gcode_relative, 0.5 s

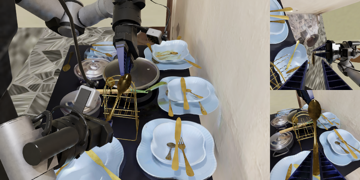R 350 -124 208, 39 82 -42, 90 -44 0, 14. L 394 -19 280, 3 -87 -48, -23 -48 85, 37. Camera 416 -605 692, 1 78 -62, 100 -1 0

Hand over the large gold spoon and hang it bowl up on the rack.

T1 G91 G1 X0.0 Y0.0 Z0.0 A0.0 B0.0 C0.0 S0.0
T2 G91 G1 X0.1 Y-10.8 Z-7.1 A0.0 B0.0 C0.0 S35.8
